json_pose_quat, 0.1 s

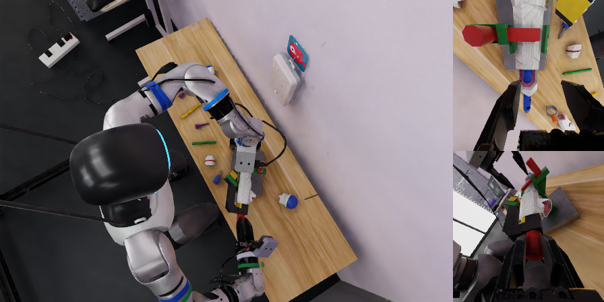R 213 -118 112, 18 96 -23, 66 -29 -69, 19. L 275 78 140, -5 1 -100, -92 39 5, 52. Camera 148 -161 1067, 8 26 -96, 95 -30 0
{"right": {"position": [0.213, -0.118, 0.112], "rotation": [0.548, -0.751, -0.228, -0.288], "gripper": 0.019}, "left": {"position": [0.275, 0.078, 0.140], "rotation": [0.018, 0.550, -0.834, -0.018], "gripper": 0.052}}

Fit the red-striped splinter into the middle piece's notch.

{"right": {"rotation": [0.548, -0.751, -0.228, -0.289], "gripper": 0.000}, "left": {"position": [0.225, 0.093, 0.131], "rotation": [0.077, 0.560, -0.824, 0.041]}}
